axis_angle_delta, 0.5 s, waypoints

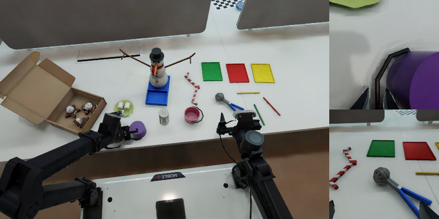R 239 -303 117, 97 -4 -22, -5 -100 -2, 88. L 255 160 20, 45 -27 -85, -6 -96 27, 17. Camera -101 5 824, 49 -3 -87, -11 -99 -2

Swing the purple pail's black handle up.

left position: 0.0 -0.1 0.0; gripper: 0.0
